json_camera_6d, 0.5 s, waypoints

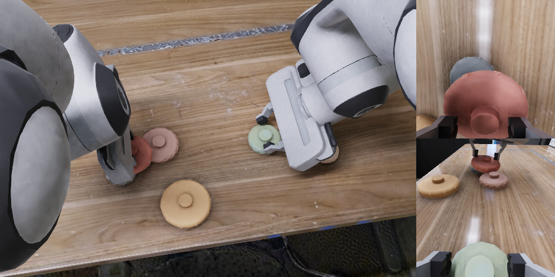R 113 -11 874, -73 43 53, -17 -86 47, 50. L -147 16 833, 24 54 81, -18 -79 58, 45. Camera 797, 0 -48 -88
{"right": {"position": [0.113, -0.011, 0.874], "rotation": [-0.658, -0.256, -0.708, -0.172, -0.865, 0.472], "gripper": 0.050}, "left": {"position": [-0.147, 0.016, 0.833], "rotation": [-0.955, 0.281, 0.091, -0.178, -0.794, 0.581], "gripper": 0.045}}

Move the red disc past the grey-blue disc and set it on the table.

{"right": {"position": [0.113, -0.011, 0.874], "rotation": [-0.658, -0.255, -0.708, -0.172, -0.865, 0.472], "gripper": 0.049}, "left": {"position": [-0.145, 0.016, 0.833], "rotation": [-0.951, 0.287, 0.111, -0.176, -0.803, 0.569], "gripper": 0.046}}
